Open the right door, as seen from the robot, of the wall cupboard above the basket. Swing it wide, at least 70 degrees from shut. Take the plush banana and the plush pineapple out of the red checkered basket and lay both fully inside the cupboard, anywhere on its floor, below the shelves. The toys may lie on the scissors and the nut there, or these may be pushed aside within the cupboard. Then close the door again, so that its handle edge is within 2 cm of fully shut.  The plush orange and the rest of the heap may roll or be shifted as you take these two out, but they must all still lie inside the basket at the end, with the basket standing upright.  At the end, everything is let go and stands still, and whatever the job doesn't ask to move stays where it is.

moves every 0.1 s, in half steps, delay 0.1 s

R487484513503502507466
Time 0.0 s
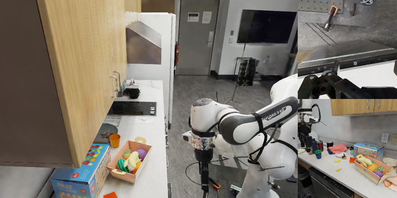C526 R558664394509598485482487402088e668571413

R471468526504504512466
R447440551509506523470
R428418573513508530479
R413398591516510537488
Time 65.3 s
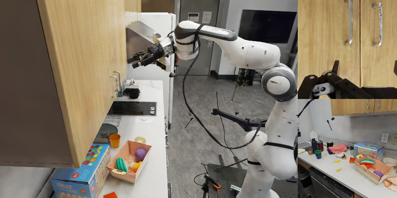C526 R476562478412534466536500407088e628563430

hold
hold
hold
hold
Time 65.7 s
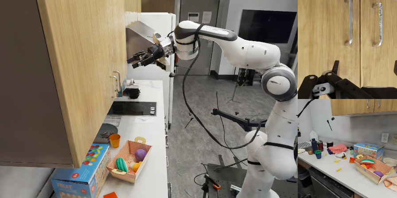C526 R476562478412534466536500407088e628563430

done
